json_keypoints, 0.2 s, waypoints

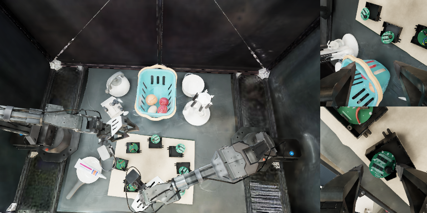R -224 15 33, -6 5 -100, 76 -64 -8, 50. L 15 94 197, 2 -70 -71, -28 68 -68, 57. Camera -149 -20 959, 34 1 -94, 4 -100 1
{"right": {"points": [-216.8, 9.1, 152.3, -250.4, 37.8, 35.4, -197.5, -7.2, 29.9]}, "left": {"points": [12.2, 178.0, 282.0, 3.8, 119.6, 170.7, 25.6, 67.5, 222.9]}}

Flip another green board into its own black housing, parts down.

{"right": {"points": [-217.3, 7.2, 143.7, -249.2, 34.9, 26.2, -197.6, -9.8, 21.6]}, "left": {"points": [12.2, 178.0, 282.2, 3.8, 119.6, 170.8, 25.7, 67.4, 223.3]}}
